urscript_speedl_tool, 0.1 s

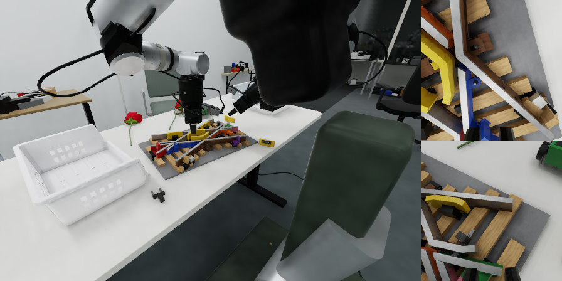R 103 353 930, -72 68 15, 32 12 94, 24. L -73 328 698, 0 100 0, 22 0 -98, 17. Camera 447, 0 48 88, 100 0 0

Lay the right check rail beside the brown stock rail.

speedl(in_tool([0.014, 0.062, 0.012, -0.36, -0.27, 0.11]), a=5) # right
rq_move(185) # right
speedl(in_tool([-0.021, 0.027, -0.014, 0.00, 0.00, 0.00]), a=5) # left
rq_move(209) # left
